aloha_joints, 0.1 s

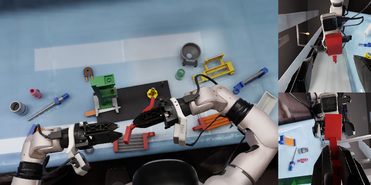R joints -71 -62 62 -2 19 -58 22, 198 30 290, -25 97 -4, 25 10 96, 10. L joints -14 72 -6 -8 -22 -72 -35, 183 85 293, 6 -100 7, -15 -8 -98, 59. Camera 86 37 952, 28 -3 -96, -10 -100 0
[-0.249, 1.261, -0.107, -0.148, -0.378, -1.262, -0.609, 0.70, -1.241, -1.082, 1.075, -0.030, 0.324, -1.011, 0.382, 0.12]

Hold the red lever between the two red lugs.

[-0.253, 1.269, -0.165, -0.109, -0.434, -1.319, -0.635, 0.71, -1.225, -1.082, 1.081, -0.020, 0.304, -1.007, 0.375, 0.00]
